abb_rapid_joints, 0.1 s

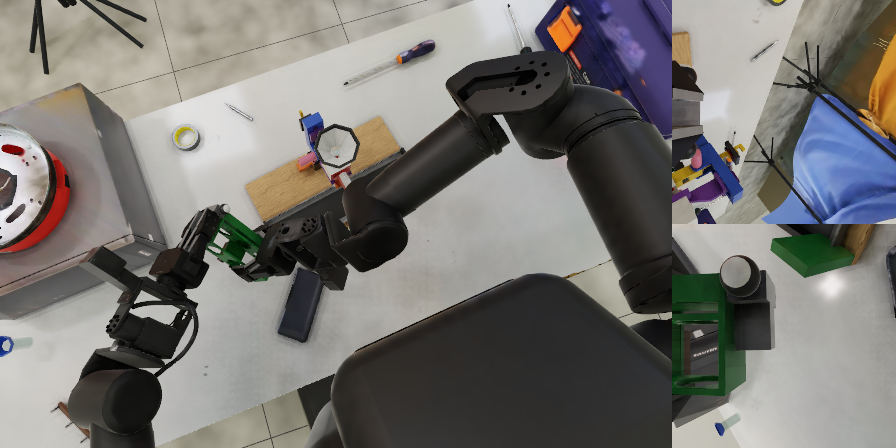R joints -75 -15 120 -105 77 5 30, 298 182 150, 26 72 -64, -74 58 34, 68. L joints 34 35 15 -128 72 32 -7, 366 216 230, 75 -57 -34, -26 -72 64, 18. Camera 158 49 893, 18 -7 -98, -36 -93 0
T_ROB_R: MoveAbsJ [-74.5,-15.0,119.7,-104.9,77.1,5.0,29.6], vmax, fine, tool0;
T_ROB_R: g_MoveTo 68.0;
T_ROB_L: MoveAbsJ [33.6,35.1,14.5,-128.3,71.9,32.1,-7.0], vmax, fine, tool0;
T_ROB_L: g_MoveTo 18.0;

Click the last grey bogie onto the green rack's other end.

T_ROB_R: g_MoveTo 27.3;
T_ROB_L: MoveAbsJ [34.0,35.2,14.3,-128.3,72.0,32.4,-7.1], vmax, fine, tool0;
T_ROB_L: g_MoveTo 0.0;
